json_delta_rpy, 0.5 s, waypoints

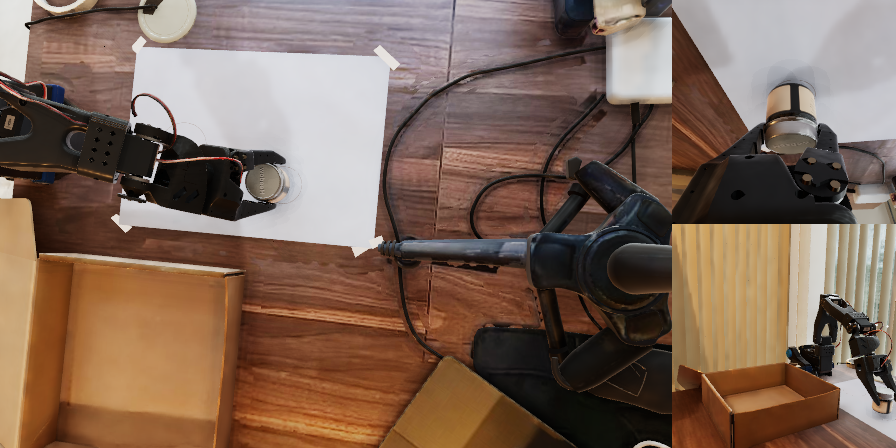R 268 -39 41, 47 -7 -88, 15 99 1, 40. Camera 430 -85 619, -15 3 -99, 98 10 -15

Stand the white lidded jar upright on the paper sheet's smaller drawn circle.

{"arm": {"position": {"x": 0.0, "y": -0.5, "z": -11.9}, "rotation": {"roll": -0.3, "pitch": -1.6, "yaw": 0.0}, "grip": 0.00}}
